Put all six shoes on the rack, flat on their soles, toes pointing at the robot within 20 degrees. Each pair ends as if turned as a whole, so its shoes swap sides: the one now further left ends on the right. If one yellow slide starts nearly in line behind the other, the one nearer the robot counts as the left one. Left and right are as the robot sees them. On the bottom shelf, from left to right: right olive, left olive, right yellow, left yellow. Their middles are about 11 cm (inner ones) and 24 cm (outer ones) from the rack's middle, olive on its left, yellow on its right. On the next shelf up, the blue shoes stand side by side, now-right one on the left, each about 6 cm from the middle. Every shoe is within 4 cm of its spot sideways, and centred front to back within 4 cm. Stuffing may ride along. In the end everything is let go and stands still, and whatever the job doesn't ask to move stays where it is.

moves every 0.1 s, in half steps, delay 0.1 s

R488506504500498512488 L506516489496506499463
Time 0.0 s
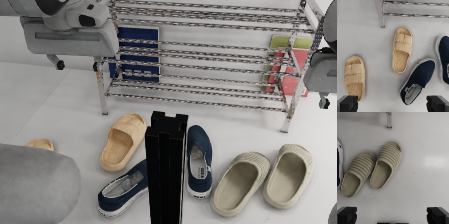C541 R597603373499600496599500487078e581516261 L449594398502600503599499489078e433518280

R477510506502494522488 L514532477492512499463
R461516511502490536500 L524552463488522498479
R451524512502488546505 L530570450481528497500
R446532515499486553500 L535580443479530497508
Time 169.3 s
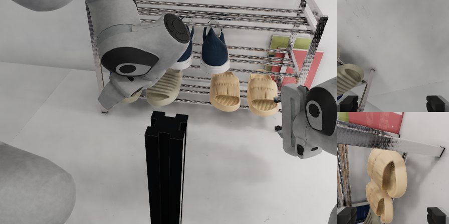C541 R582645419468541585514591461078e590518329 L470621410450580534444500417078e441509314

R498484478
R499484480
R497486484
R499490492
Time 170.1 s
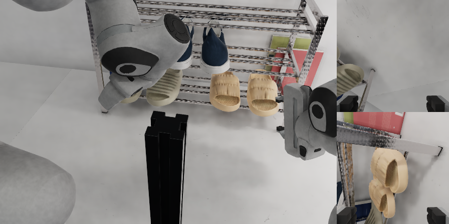C541 R582643416468540586514591462078e589516325 L470621410450580533444500417078e441509314

R499506504
R499506504
R499506504
R499506504
R499506504
R501506504
R501506504
R501506504
R501506504
R501504504
R501502504
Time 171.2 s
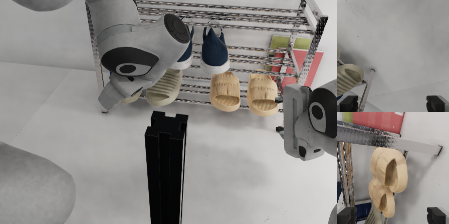C541 R581643416468541585514591462078e589517326 L470621410450580533444500417078e441509314

R501500506
R501500504
hold
hold
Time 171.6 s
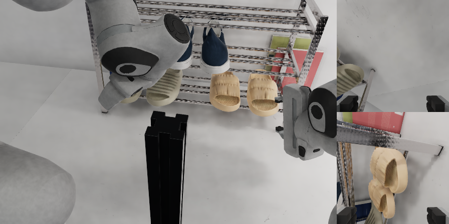C541 R582643417468540586514591462078e589517326 L470621410450580533444500417078e441509314

hold
hold
hold
hold
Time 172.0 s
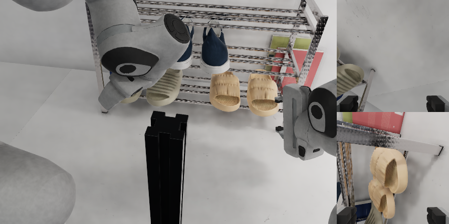C541 R582643417468541586514591462078e589517326 L470621410450580533444500417078e441509314

done
